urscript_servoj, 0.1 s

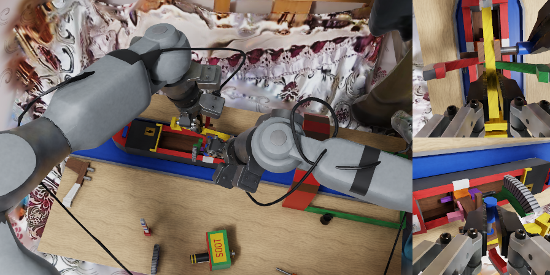R joints 26 58 -65 99 -16 4 -55, 519 64 272, 34 42 -84, 14 86 49, 12. L joints -42 -65 86 -69 -38 24 69, 572 88 277, -2 -16 -99, -98 17 -1, 10. Camera 106 59 1290, 40 1 -92, 3 -100 0
servoj([0.4470, 1.0178, -1.1283, 1.7332, -0.2861, 0.0667, -0.9524]) # right
rq_move(224) # right
servoj([-0.7321, -1.1308, 1.4939, -1.2030, -0.6681, 0.4134, 1.2058]) # left
rq_move(230) # left

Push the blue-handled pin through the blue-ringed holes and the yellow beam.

servoj([0.4482, 1.0216, -1.1269, 1.7188, -0.2847, 0.0757, -0.9496]) # right
rq_move(255) # right
rq_move(255) # left
